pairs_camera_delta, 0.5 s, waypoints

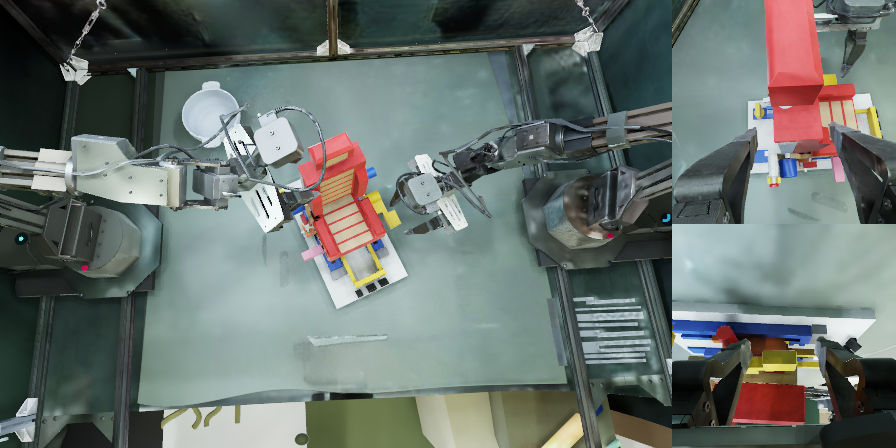R 127 -12 826, -62 45 64, 44 88 -20, 53. L -48 -73 660, 66 -14 74, 43 88 -22, 59. Camera 861, -1 -26 -97

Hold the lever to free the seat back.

R: position x=-5 y=-2 z=-1 rotation rx=+0.6 ry=+0.1 rz=+0.2 grip=+1 | L: position x=+5 y=-1 z=-4 rotation rx=+0.1 ry=+0.7 rz=-0.2 grip=+1
